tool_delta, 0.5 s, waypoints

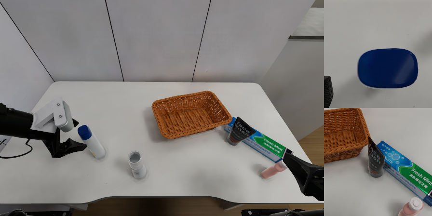R 312 283 110, -3 55 83, 100 1 3, 100. L -255 398 229, 44 85 30, 56 0 -83, 91. Camera 552, 1 76 65, 100 -1 0

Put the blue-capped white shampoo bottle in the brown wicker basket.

L499501540500500500458
